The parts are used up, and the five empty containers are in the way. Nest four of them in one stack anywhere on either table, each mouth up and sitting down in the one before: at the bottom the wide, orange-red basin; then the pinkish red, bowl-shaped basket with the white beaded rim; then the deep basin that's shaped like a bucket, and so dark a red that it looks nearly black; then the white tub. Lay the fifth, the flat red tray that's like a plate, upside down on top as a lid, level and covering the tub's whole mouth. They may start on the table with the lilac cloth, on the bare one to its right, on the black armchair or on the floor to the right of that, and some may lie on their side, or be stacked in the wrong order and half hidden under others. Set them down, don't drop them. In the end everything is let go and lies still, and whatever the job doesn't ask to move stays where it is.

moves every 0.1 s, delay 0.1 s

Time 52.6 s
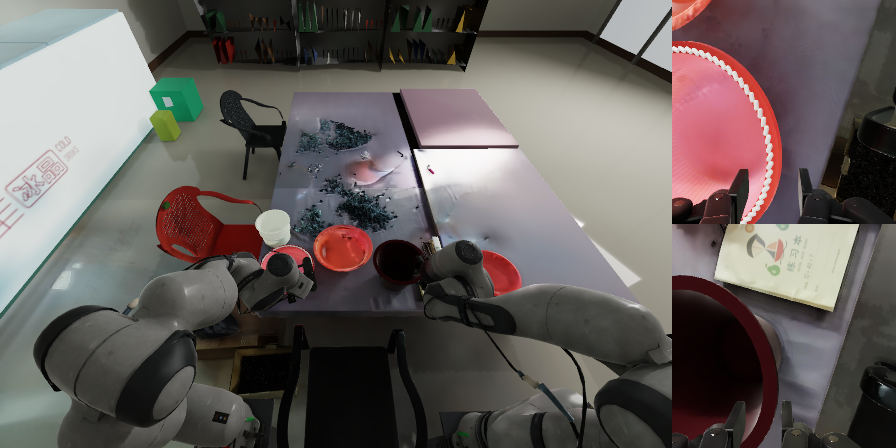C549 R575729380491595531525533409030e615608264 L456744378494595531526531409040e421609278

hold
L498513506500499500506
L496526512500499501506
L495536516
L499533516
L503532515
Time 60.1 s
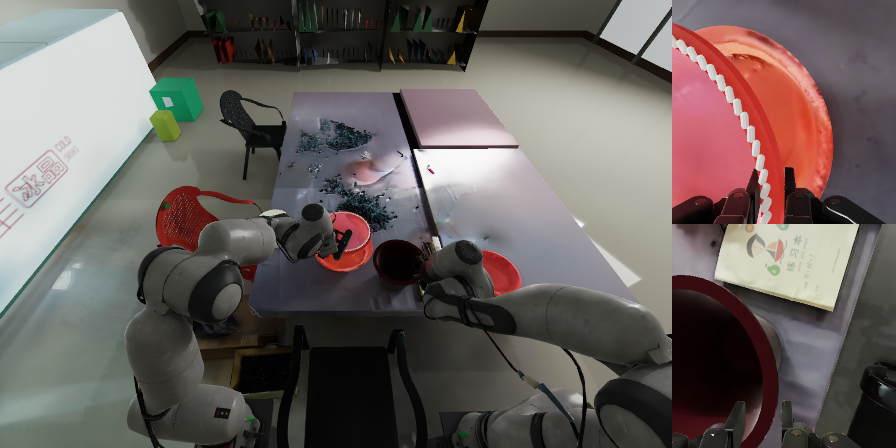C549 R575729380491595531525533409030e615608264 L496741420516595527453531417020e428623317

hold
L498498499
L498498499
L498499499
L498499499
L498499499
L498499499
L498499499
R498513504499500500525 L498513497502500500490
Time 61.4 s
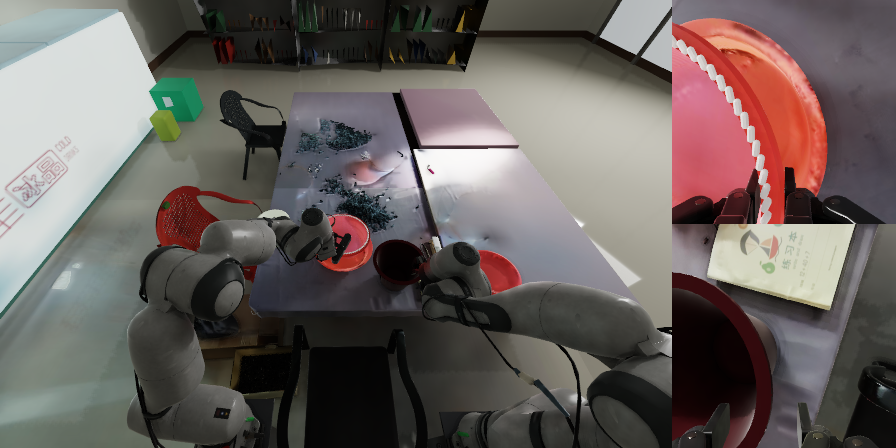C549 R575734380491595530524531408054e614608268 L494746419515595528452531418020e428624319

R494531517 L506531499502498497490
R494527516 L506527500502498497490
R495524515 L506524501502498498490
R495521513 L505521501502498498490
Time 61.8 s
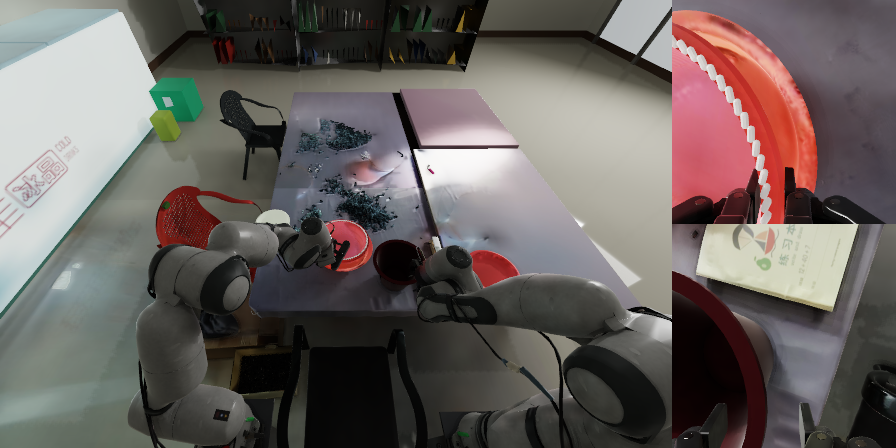C549 R574741382491595529525530408055e610609276 L494755418516595528452532419020e429627322

R496518512 L506518501502498498490
R496517511 L506516502502498498490
R496516511 L506514502502499498490
R496515511 L506514502502499498490
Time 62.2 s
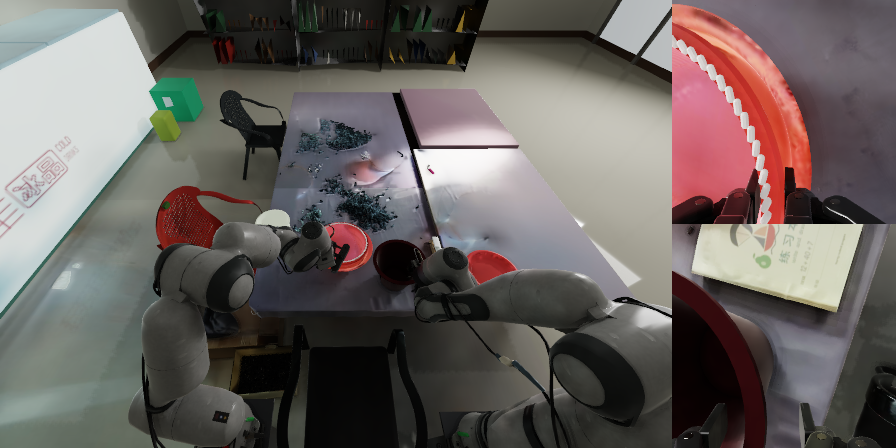C549 R574745383491595529525530408055e609610280 L494759418515595528452532419020e430629324

R496515510 L506514503502498498490
R496512509 L506512503502498498490
R497510508 L507509503502498498490
R497507507 L507506503502498497490
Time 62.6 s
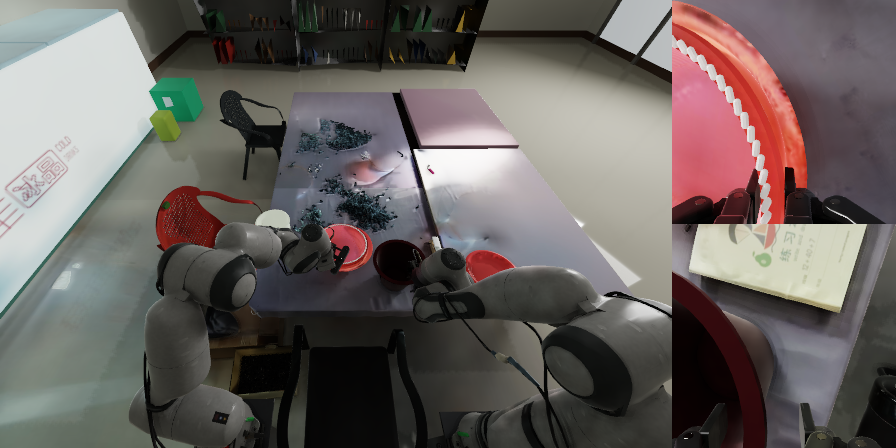C549 R573748384492595529525530408055e608611283 L493762418515595529452532419020e431630325

R497506507 L507504503502498497490
R497506506 L506504503501498498490
R497506506 L506505503
R498506505 L505505502
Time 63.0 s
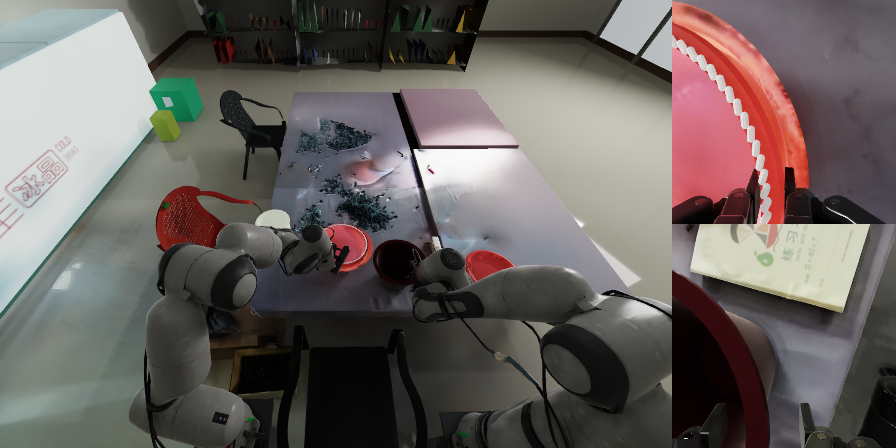C549 R573748385491595530525531408055e607611284 L494762418516594529453533418020e431630325

R498505503 L504504502
R499502502 L503502503
L501501502
hold
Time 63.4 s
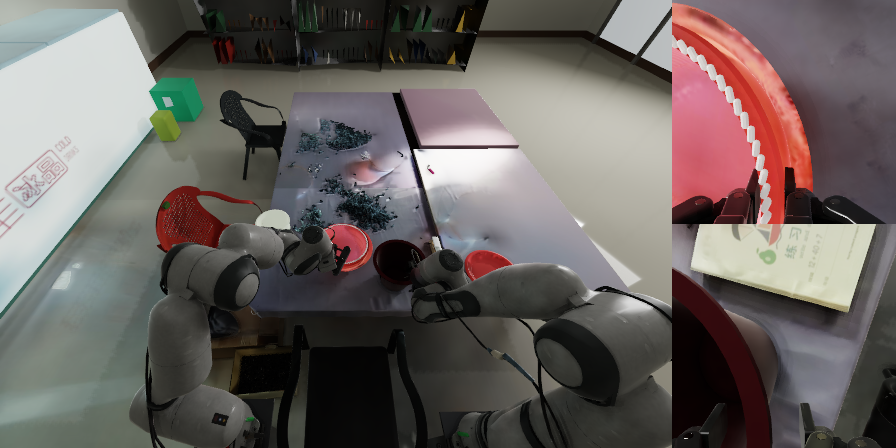C549 R572750386491595530525532408055e606612286 L495763419517594530454534418020e432631326

R501498500
R502498499
R502499499
R502499499
R502499499
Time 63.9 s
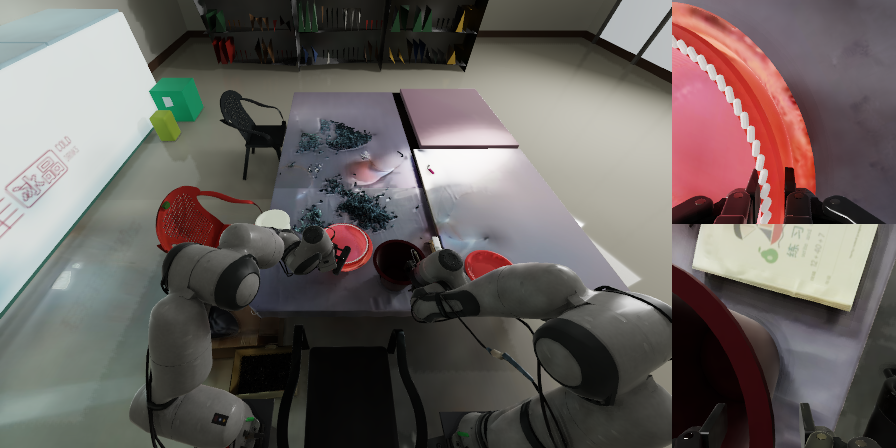C549 R572750386491595530525532409055e606612286 L495763419517594530454534418020e432631326

R501499499
R501499499
R501499499
R501499499
R501499499500500500460 L499500499500501500514
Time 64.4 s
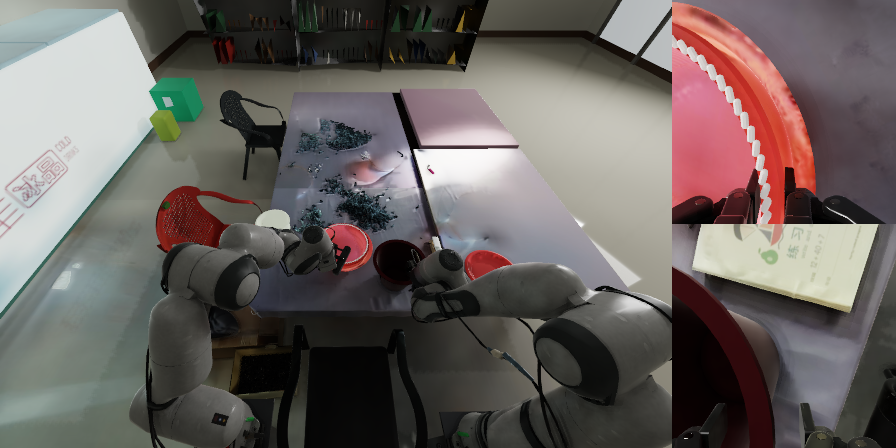C549 R572750386491595530525532409055e606612286 L495763419517594530454534418020e432631326

R500499498500500500460 L499500499500501500511
R500499498500500500460 L499500499500501500511
R500499498500500500460 L498501498500500500505
R500499498500500500469 L498502496
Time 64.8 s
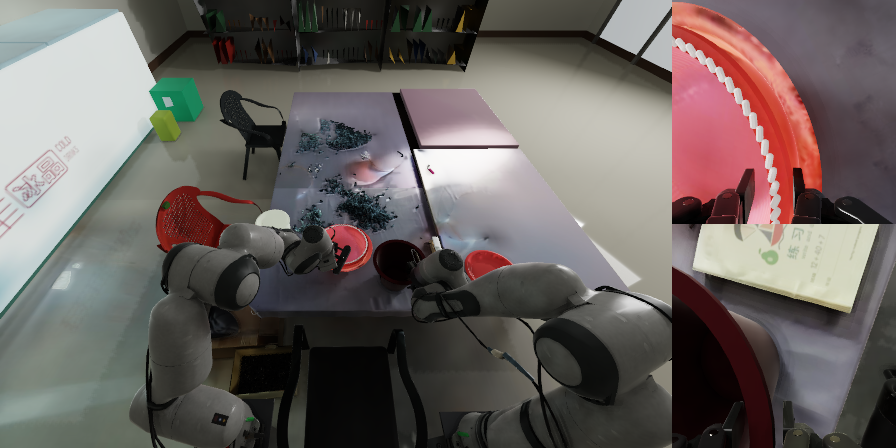C549 R572750386491595530525532409022e606612286 L496762420517594531454535418031e432631326

R500499498500500500478 L498502496
R500499498500500500483 L498502496
R500499498500500500483 L498502496
R500499499500501500483 L498502497
L498502497
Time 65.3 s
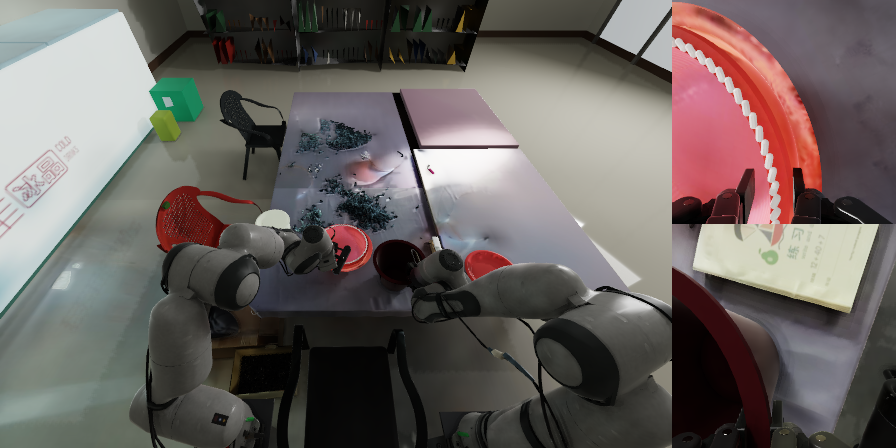C549 R572749386491595530526532409017e606612286 L496762419517594530454535418031e432631326

L498502497
L498501497
L499501498
hold
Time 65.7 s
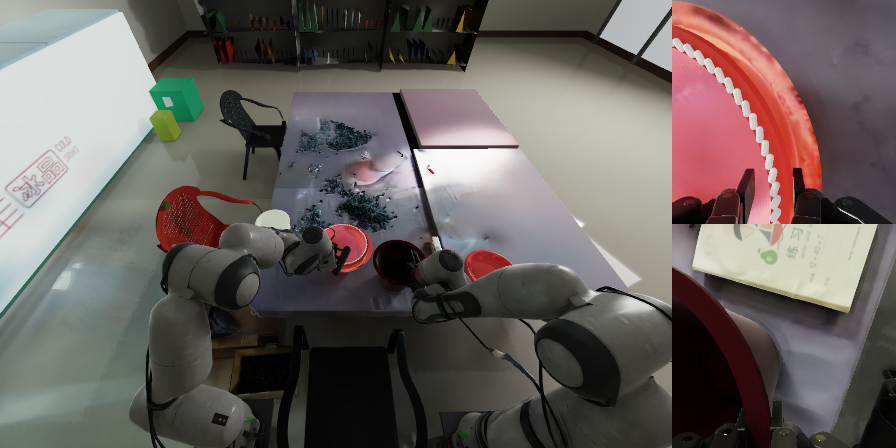C549 R572749386491595531526532409017e607612286 L495763419517594530454535418031e432631326

hold
hold
hold
L498489497
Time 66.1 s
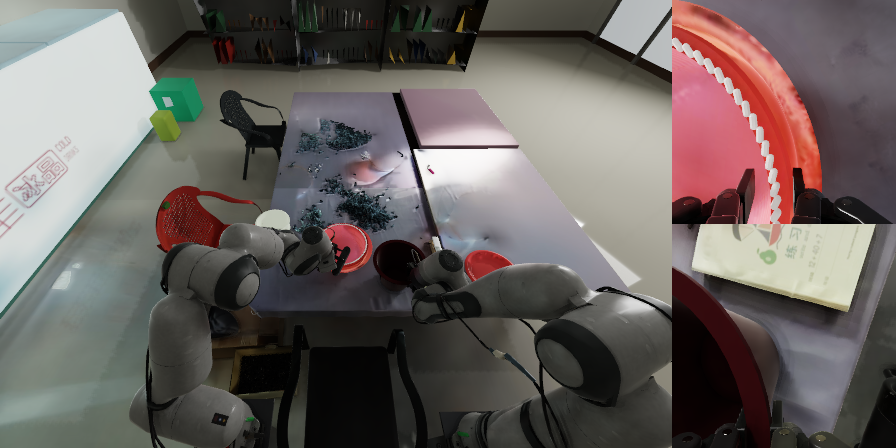C549 R572749386491595531525532408017e607612286 L495763419517594530454535418031e432631326

L497479494
L493463490499499500500
L491451486498497500500
R500486500 L478435495493480495500
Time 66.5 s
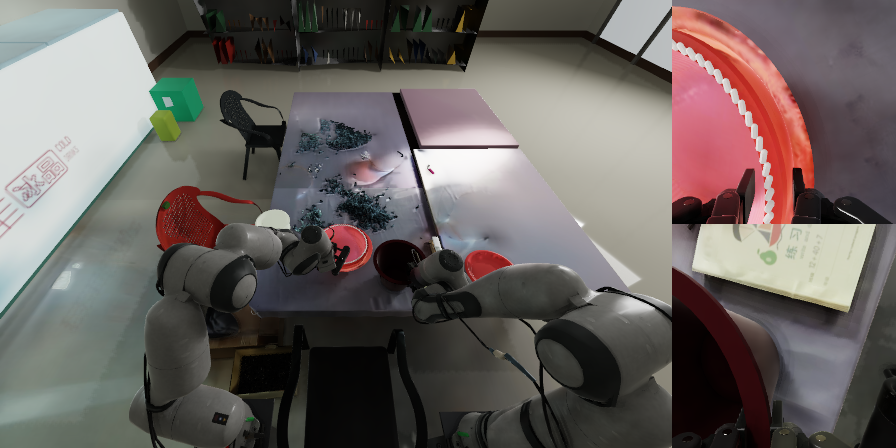C549 R573749386491595531525532408017e607611285 L494759417517594531454535418031e431628323

R500472501500499500490 L466423505489463490500
R495448506500492500490 L451428516486449487500
R489428512500485500490 L442438523485442485500
R476421527500474501490 L437459529485438485500
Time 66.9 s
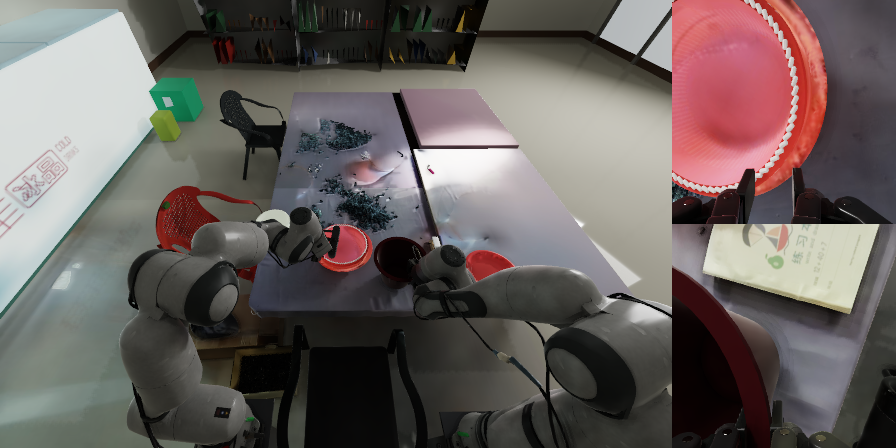C549 R573742387491595530527531409017e609610281 L483741420514595527490529405031e425620314

R463423539500465502490 L434477536484437484500
R448449555500460502490 L433489541484436484500
R437476569499459501490 L433495545484435484500
R430500580499459500490 L435497549485435485500
